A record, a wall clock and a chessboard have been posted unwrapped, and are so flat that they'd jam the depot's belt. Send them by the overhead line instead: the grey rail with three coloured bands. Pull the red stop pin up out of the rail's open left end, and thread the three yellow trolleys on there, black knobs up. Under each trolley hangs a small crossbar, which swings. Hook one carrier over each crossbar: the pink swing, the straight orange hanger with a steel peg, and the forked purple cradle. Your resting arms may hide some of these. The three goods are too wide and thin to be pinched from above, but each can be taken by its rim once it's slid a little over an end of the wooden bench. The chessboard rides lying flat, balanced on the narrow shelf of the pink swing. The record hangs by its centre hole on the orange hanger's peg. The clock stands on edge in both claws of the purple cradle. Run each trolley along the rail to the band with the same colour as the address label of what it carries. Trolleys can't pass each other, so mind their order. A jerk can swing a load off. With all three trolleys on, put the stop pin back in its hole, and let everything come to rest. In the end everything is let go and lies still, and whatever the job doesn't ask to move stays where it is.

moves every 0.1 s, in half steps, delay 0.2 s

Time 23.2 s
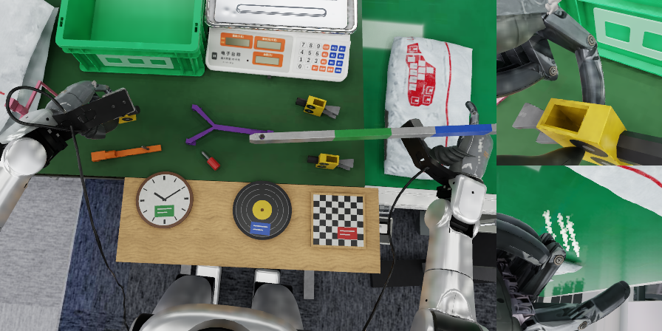C578 R606703314502581558569457558104e580669211 L435695319551586504510499401019e385651234

R463478469495482504500e515506452 L548462478503502468490
R471484475496486502500e515504462 L541474480503502475490
R470486469494484501494 L534480483501500478490
R456476461495480504494 L538472481500500476490
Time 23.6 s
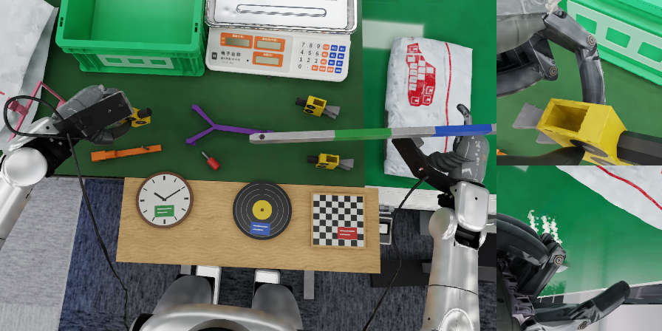C578 R600699310495583556564460565104e581671204 L443689315566575505509498400019e386653230

R450472457497476505500 L544468480503502472490
R448474456497474505495 L542468479503502472490
R449474454497474505494 L541470480501502474490
R449474454498476506500 L541470480503502475490
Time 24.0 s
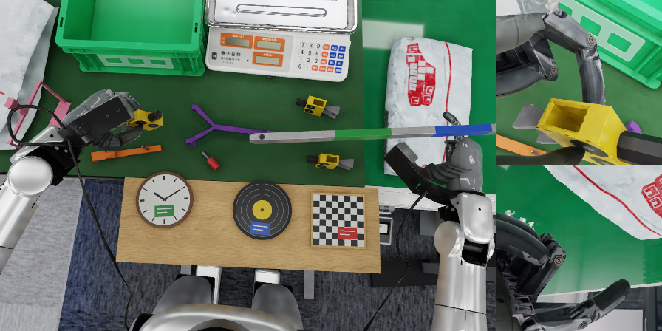C578 R591693303484584552555464575098e583671195 L451683311578563505508498400019e388656227

R469486471498486503500 L528480488502500484490
R467486471498484503495 L529480487500500483490
R454476465499478504495 L533474484502500477490
R446472459499476504500 L541470480504500473490
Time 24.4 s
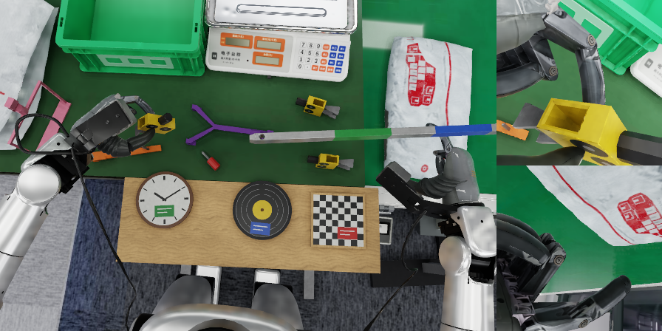C578 R582689296474584548545467583092e585671188 L457678308586551505507498400019e391658224

R465484473498484503500 L527480487502500484490
R467482474498484503495 L529478487500502483490
R454474467499478504495 L533472484502500477490
R445468463499476504500 L541468480503500472490
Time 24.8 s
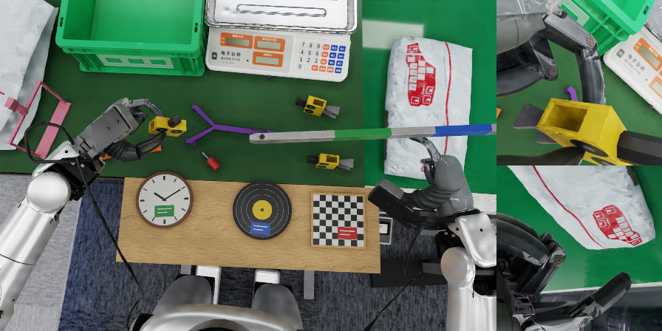C578 R574684290465583543534469589087e587670184 L463673305592538505506498400019e395660221

R464480474499484504500 L529480487501500481490
R464478479499484504495 L528480488502500484490
R453470473498478503495 L533474484501502478490
R443462469499476504500 L541468480501502474490
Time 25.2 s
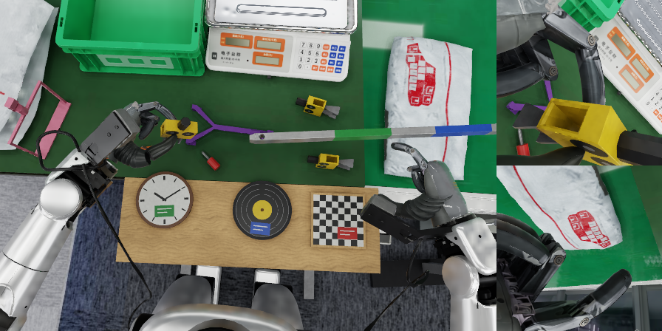C578 R565679284456582537523470593082e589669182 L469668302597524505506498400019e399662219

R464474479499484504500 L529478487503500482490
R464474482499484504495 L530478485501500481490
R452466481498480506495 L534474483502502477490
R444456479498476506500 L541470480501502474490
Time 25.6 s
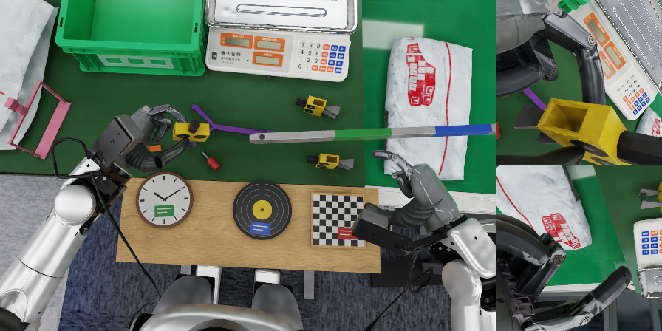C578 R556673279449581530511472595077e590668182 L475663299599510505505499400019e404663217

R463468486500484503500 L528482488500500483490
R465466490500484503500 L529480487500500483490
R453460486497480505500 L533474484501500478490
R447450489500476507500 L541470480501502474490
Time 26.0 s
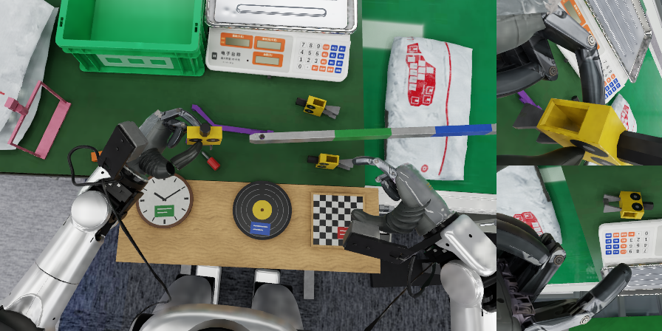C578 R547666275442579521499474596074e591668185 L481658296600496504504499400019e409664215

R465464494501484506500 L529482487501500481490
R463462496498484506500 L513494495500500493490
R453454493497480508500
R449448496500480507500
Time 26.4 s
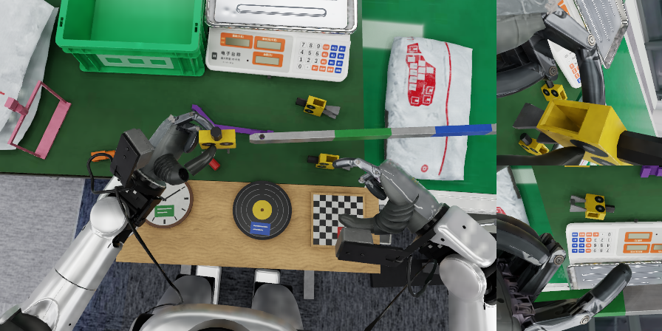C578 R538659273437577510486476596074e590669191 L487654293598483503504500400019e415665214

R464462499501486506500
R470466501501488506500
R473470500498488506500
R476474503498488506500
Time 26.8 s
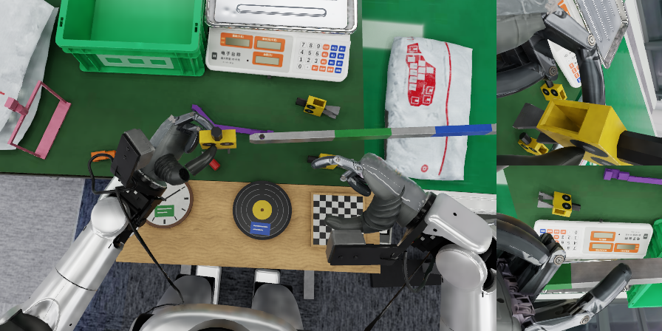C578 R530651272433574501476477594074e587670199 L487654293598482504504500400019e415665214

R480478503499492504500
R484482501499494502500e508494523
R486486500499494502500e514492518
R492492501500496500500
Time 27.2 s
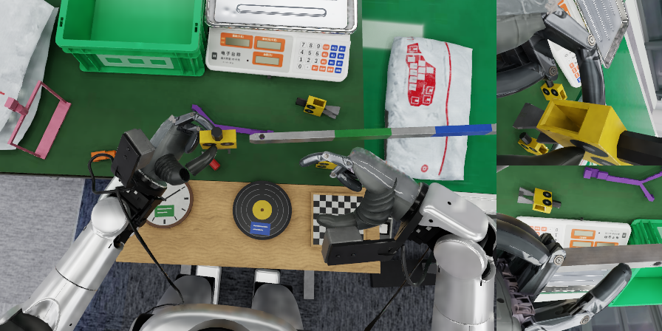C578 R525646272430572495470477593074e585670205 L487654293598483504504500400019e415665214

R492492501499496502500
R492490501
R492490501500496503500
R490490500e515492513
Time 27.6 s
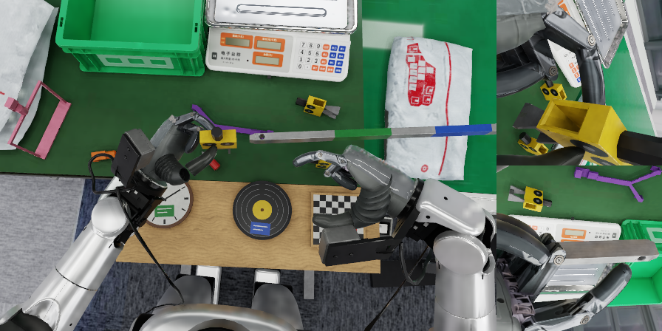C578 R523644272430571492467477592074e586669208 L487654293598482503503500400019e415665214

R494494501e516492509
hold
hold
hold
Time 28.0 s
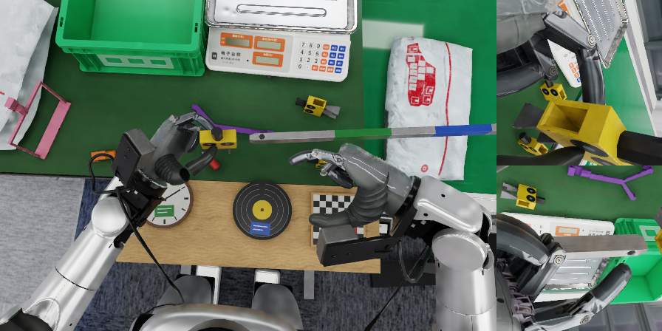C578 R522642272429570491466477591074e587668209 L487654293598482503503500400019e415665214

L509500501
L516500502
L518498503
L518498503
L518500503
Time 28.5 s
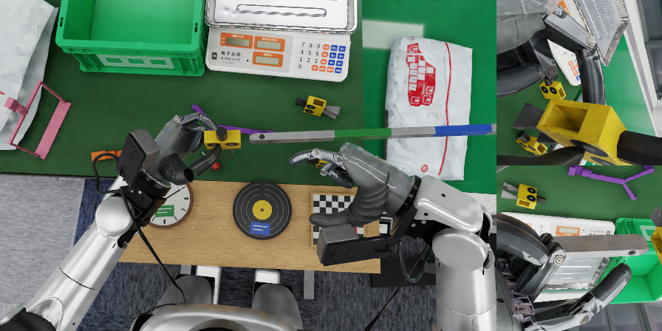C578 R522642272429570491466477591074e588668209 L489654293598483503503500400019e417665214

L518500503500498500490
Re500500503 L510498503e495498511
L512498501
L512502504
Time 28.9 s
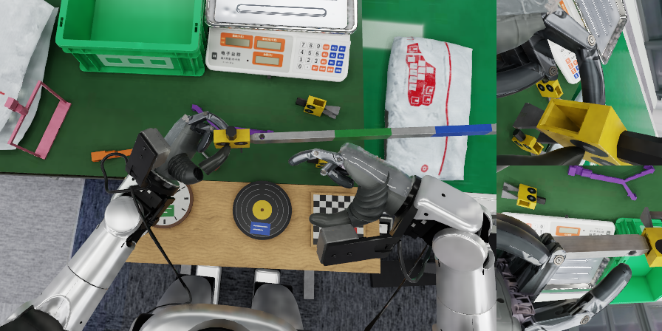C578 R522643272429570491466477591074e588668209 L493654294598482504504500400019e419665215

Re499500502 L508502503e497498510
L510498503
Re500500503 L503500502e489498512
L509500501
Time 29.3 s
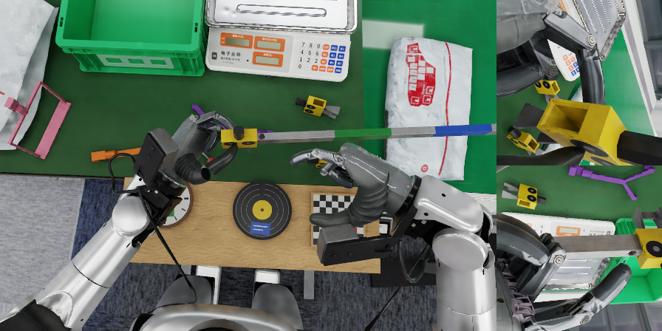C578 R522643272429570491466477591074e588668209 L496654294598482504504500400019e419665217

L513502502
Re499500502 L510502503e499498512
L510500503
Re500500503 L503500502e492498511
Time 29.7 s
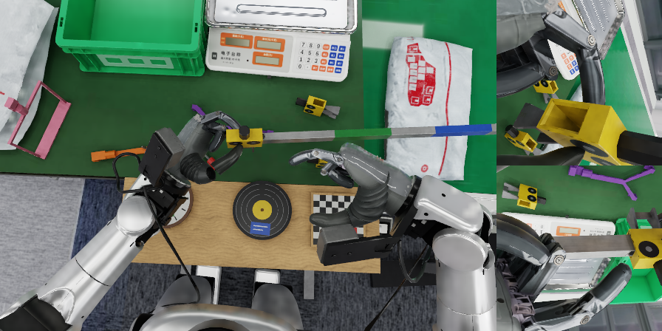C578 R522643272429570491466477591074e588668209 L498654294598482504504500400019e419664219

L509500501
Re499500502 L506502502e495498511
L510500503
L512500504
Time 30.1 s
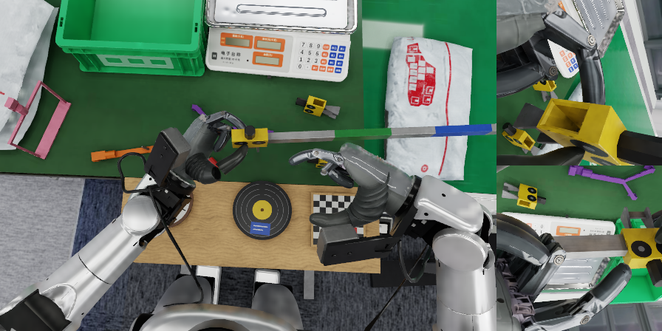C578 R522643272429570492466477591074e588668209 L500654294598482504504500400019e418664221

Re500500503 L509500501e500498510
L512500501
Re499500502 L506502502e496496512
L510500503
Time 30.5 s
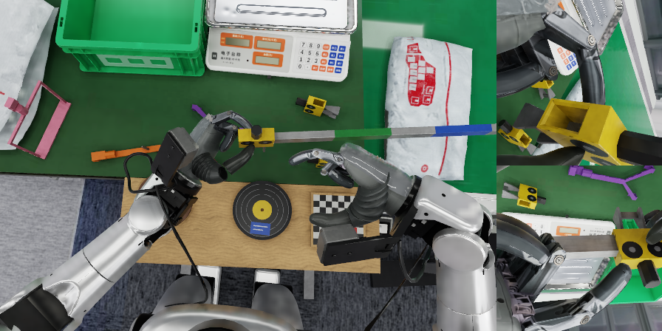C578 R522643272429570492466477591074e588668209 L502654294598482504504500400019e419663223

Re500500503 L505500503e496496512
L509500501
Re499500502 L503502502e495496511
L509500501
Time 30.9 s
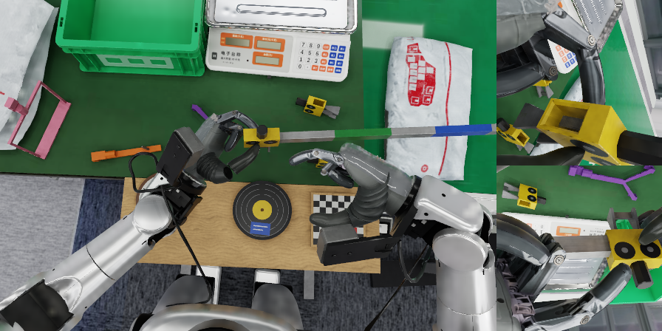C578 R522643272429570491466477591074e588668209 L504654294598482504504500400019e419663226

Re500500503 L506500502e496496512
L510500503
Re500500503 L506500502e498496513
L510500503
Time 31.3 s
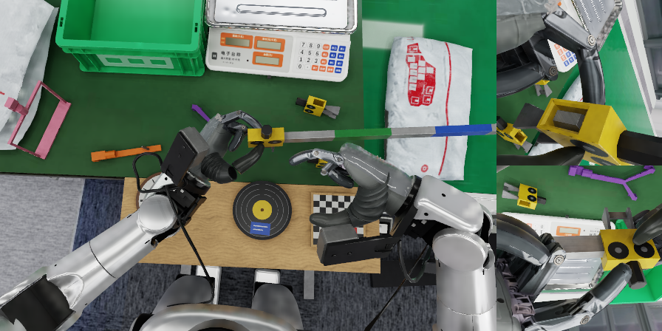C578 R522643272429570492466477591074e588668209 L506654294598483504504500400019e419662228

Re500500503 L506500502e499496512
L510500503
Re500500503 L506500502e499496512
L509500501
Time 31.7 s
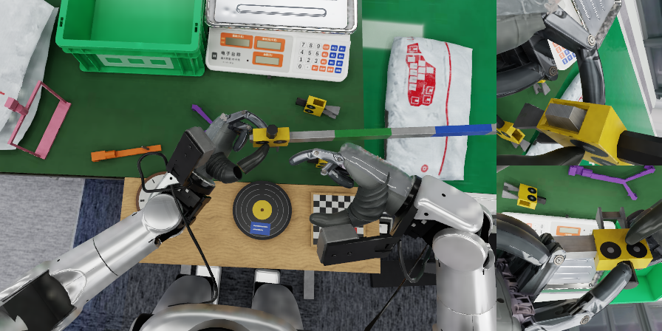C578 R522643272429570492466477591074e588668209 L508654294598483504504500400019e420661230

Re499500502 L506500502e499496512
L509500501
L506500502
Re500500503 Le500498507
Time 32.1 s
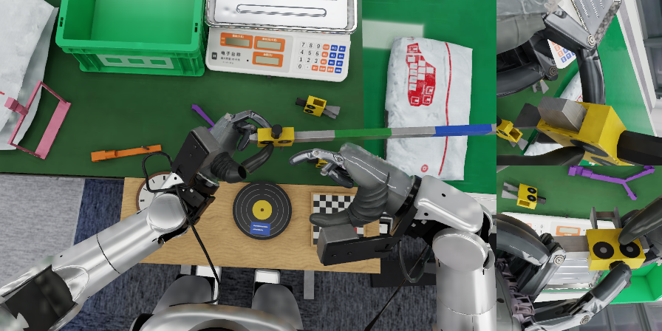C578 R522643272429570492466477591074e588668209 L510654294598483504504500400019e420660232

L506500502
Re499500502 Le499496509
L506500502
L508500503
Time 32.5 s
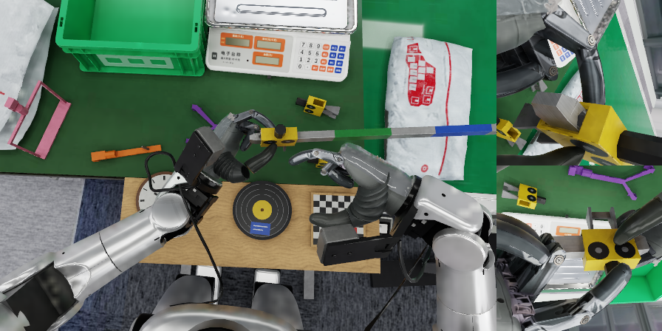C578 R522643272429570491466477591074e588668209 L511654294598483504504500400019e421660233

Re500500503 L506500502e503498507
L507500500
Re500500503 Le500496507
L503500502
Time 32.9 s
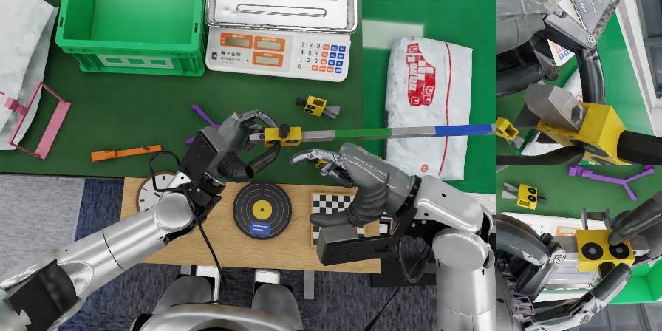C578 R522643272429570491466477591074e588668209 L513654294598483504504500400019e422659235

hold
hold
hold
hold
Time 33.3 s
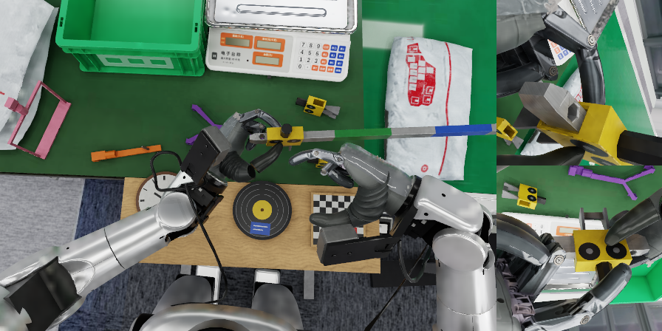C578 R522643272429570492466477591074e588668209 L513654295598483504504500400019e422659236

L500500500497500500522
L500500500499500502522
L500500500500500500517
L499502502500500500505
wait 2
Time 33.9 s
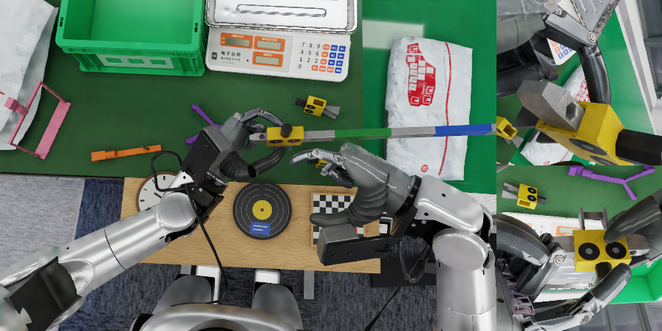C578 R522643272429570492466477591073e588668209 L513654295598483504504500400033e422659236

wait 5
L474502499
L448502497
L434494497
L434480497498498503500
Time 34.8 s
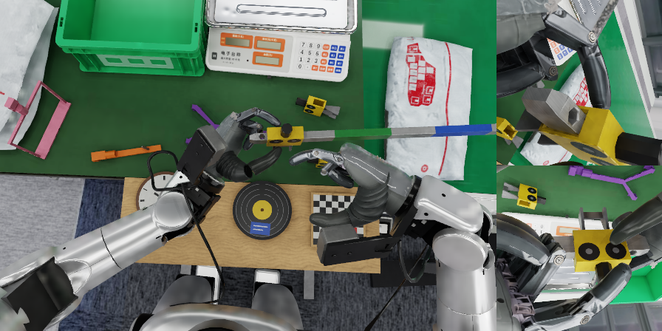C578 R522643272429570492466477591073e588668209 L510653294598482503504500400034e419659235

L435472498
L431490497500496507500e443502474
L427508499499494509500e443502467
L425518495496494509500
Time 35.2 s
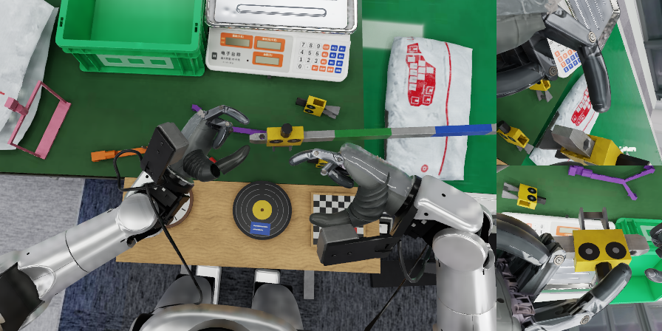C578 R522643272429570492466477591073e588668209 L498648294599483505505499400034e407659233

L451512497498496506500
L450512498500496507500
L438512500499496509500
L424516503497496510500
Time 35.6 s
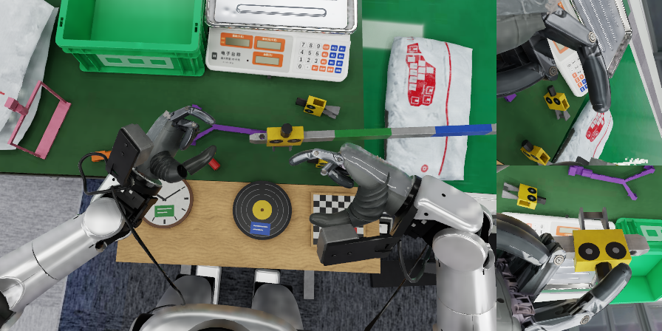C578 R522643272429570492466477591073e588668209 L485650294599488508508499400034e396658228

L450512498499498509500
L450514498499496509500e466492476
L437514502499496509500e460488474
L427520502496494512500
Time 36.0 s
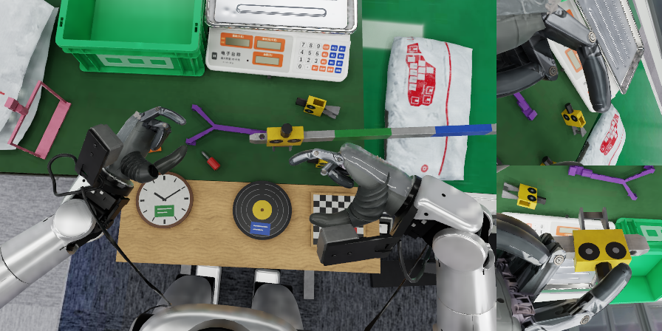C578 R522643272429570492466477591073e588668209 L474651295599494511511499401034e387656226

L453514501499496509500
L453514501499496509500
L439516503497496508500
L426520504497496510500
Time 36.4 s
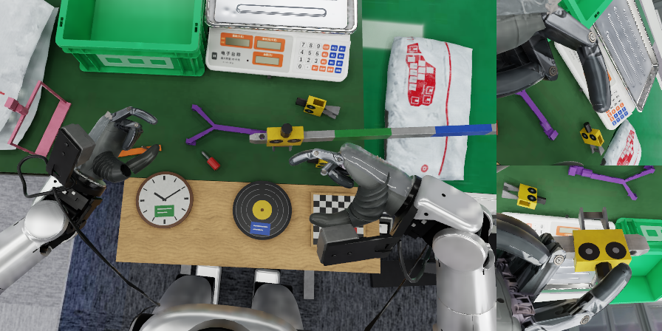C578 R522643272429570492466477591073e588668209 L462654296599500514514499401034e379652222

L451516500499498509500
L450516501499496509500
L439518503499494509500
L427524506499494512500
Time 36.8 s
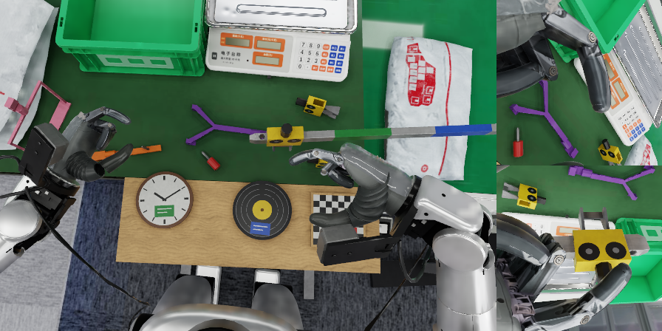C578 R522643272429570492466477591073e588668209 L451657297598505517517498401034e372648219

L452520502499498509500
L452518502497496508500
L439520503497494508500
L428526505497494510500
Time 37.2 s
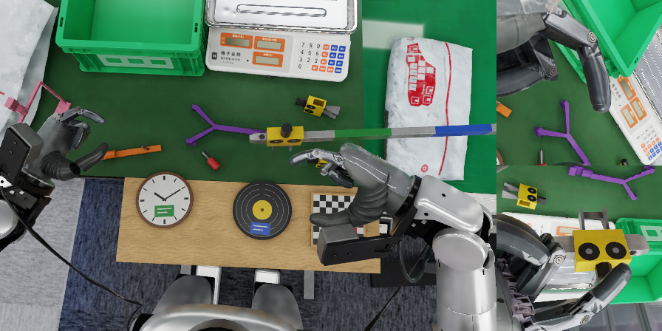C578 R522643272429570492466477591073e588668209 L439660298597511520520499402034e366643217

L453520501499496509500
L452518502499496509500
L439522503499496509500
L428526505496494512500
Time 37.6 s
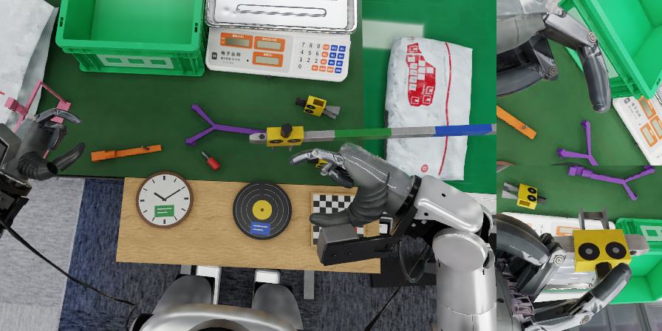C578 R522643272429570492466477591073e588668209 L428663299596516523523499403034e362639215

L453520501497496508500
L453518503497496508500
L440524504499494509500
L428526505499492512500
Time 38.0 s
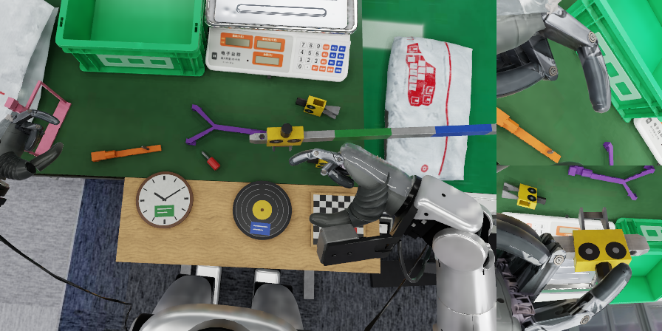C578 R522643272429570492466477591073e588668209 L417667300594522525526499404034e359635215

L454520502497496508500
L453520503497496508500
L442524505497494508500
L430526509497492510500
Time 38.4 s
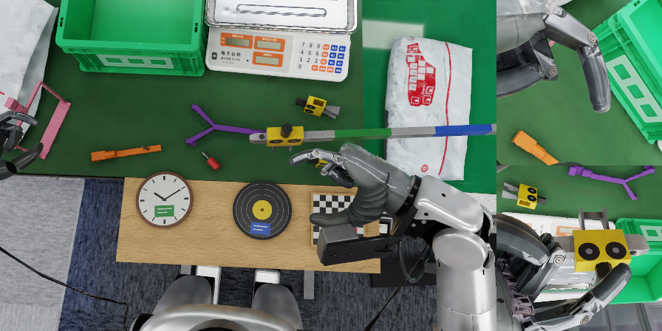C578 R522643272429570492466477591073e588668209 L406671301592528528530499405034e357632214

L455516505499496509500
L455518507499496509505
L445524512497494510505
L442528513496492512500
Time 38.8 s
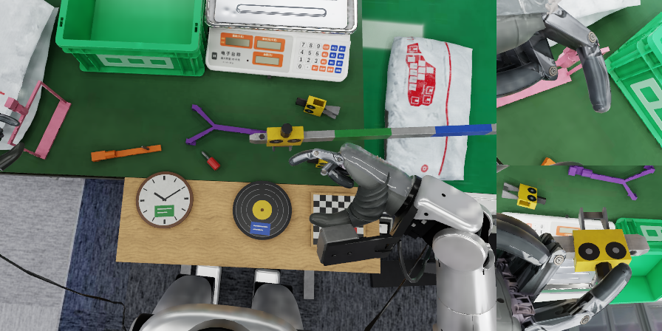C578 R522643272429570492466477591073e588668209 L395676302589534532534499406034e357631215

L461518509497496508500
L475518514497498508500
L480518520499496509500e513518509
L485516521497496508500e514518508
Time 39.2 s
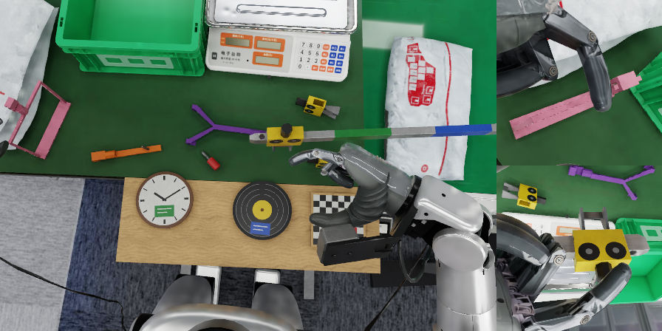C578 R522643272429570492466477591073e588668209 L385680304585541534538499407036e357632216

L490516515497496505500
L492512514498498506500
L493508513
L496508509498498503500
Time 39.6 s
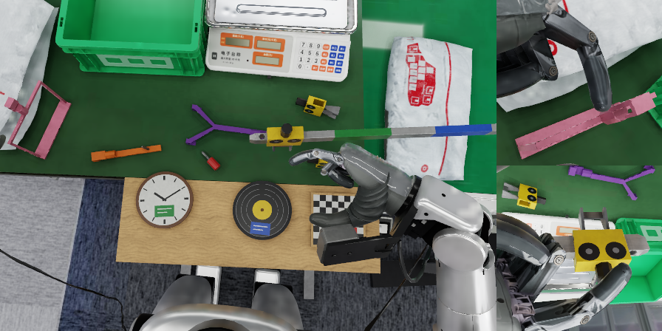C578 R522643272429570492466477591073e588668209 L381683308582546535540500408036e359634218

L495508507
L495510507498498503500
L494510508498498506500
L497508505
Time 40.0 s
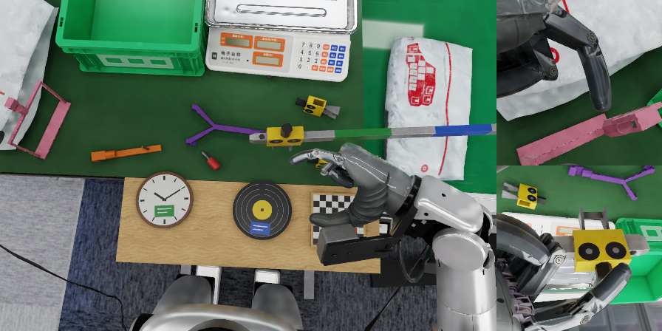C578 R522643272429570492466477591073e588668209 L380684310580548536541500409036e360635220

L499504502
hold
L503504500
L503504500
